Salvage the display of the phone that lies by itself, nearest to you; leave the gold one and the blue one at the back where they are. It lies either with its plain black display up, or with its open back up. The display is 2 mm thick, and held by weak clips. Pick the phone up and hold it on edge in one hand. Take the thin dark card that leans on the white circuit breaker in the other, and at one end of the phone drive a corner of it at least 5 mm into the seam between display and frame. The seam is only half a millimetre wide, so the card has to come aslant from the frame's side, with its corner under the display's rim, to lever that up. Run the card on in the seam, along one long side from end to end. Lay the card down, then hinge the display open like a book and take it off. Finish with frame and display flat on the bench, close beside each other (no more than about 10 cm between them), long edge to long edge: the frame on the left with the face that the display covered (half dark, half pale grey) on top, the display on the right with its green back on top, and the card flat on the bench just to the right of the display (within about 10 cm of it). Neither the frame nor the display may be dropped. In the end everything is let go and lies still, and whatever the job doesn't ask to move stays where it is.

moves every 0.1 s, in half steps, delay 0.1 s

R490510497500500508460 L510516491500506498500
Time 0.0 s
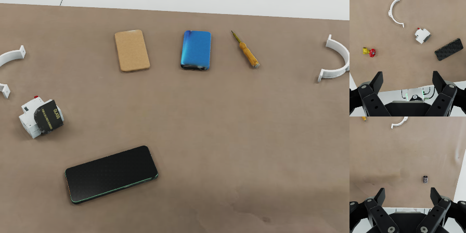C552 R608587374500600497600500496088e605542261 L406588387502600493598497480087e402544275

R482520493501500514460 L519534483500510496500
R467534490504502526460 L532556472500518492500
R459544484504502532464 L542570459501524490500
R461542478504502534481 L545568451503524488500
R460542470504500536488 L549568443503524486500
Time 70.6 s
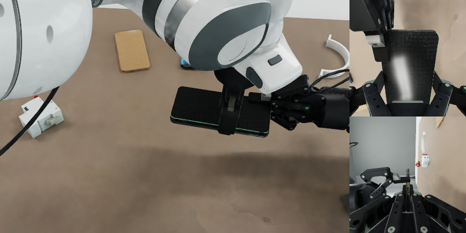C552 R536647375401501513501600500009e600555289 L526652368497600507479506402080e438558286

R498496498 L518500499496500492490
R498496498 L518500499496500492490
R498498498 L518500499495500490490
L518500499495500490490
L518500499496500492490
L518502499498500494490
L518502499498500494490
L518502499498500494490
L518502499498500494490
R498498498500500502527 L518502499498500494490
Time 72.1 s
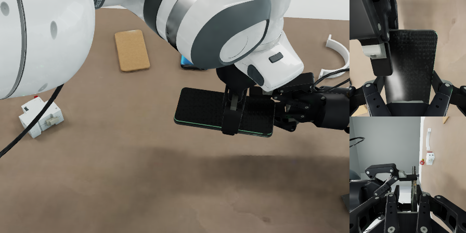C552 R536644373401497511497600500036e601555289 L528652368499600505479505402080e439558287

R598518496499504490500 L502496498
R614520491499504490500 L500496498
R607522480501506480540 L500496496500494498490
R592526466502508470540 L502498494500488498490
R569528448506508458540 L504504492500474498490
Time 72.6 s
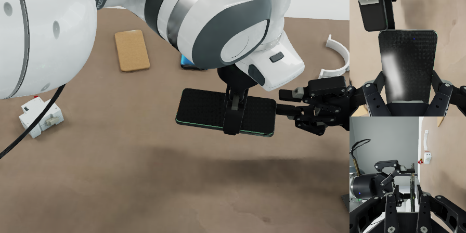C552 R550645371401499511499600499045e604553287 L528652368500600505480505402080e439559288

R554530435509510447536 L505508490500462500490
R546528425511512441523 L509512485498452500490
R543526419512512437509 L511514483498448500490
R543526415512512437500 L513514483498444500490
R545524415510512437500 L513514483500444502490
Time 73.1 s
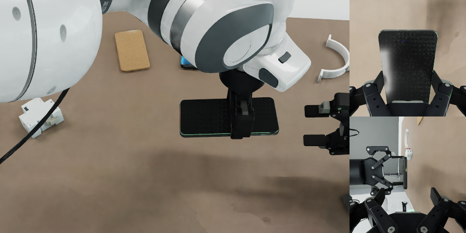C552 R557649359404525514526597503088e607545269 L530654367500600503503503400080e440559288

R547522419510512437500 L511514485500442502490
R548520423510512439500 L509512485500444502490
R541514447509512453500 L503506490500458502490
R537512456507512457500 L503506490500460502490
R538514464508512459500 L501506490498460502490
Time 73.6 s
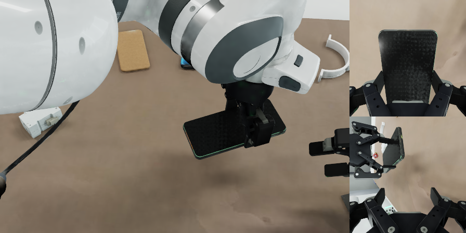C552 R560652344417553519555584506088e609541242 L532658364499600502533502406080e443561288

R536516472508510461500 L501504490500462502490
R527516482508510463500 L501508490500460504490
R519514491508510465500 L503512488500458504490
R516512499508510467500 L503512488498462504490
R512510505508510471500 L501512490498466504490
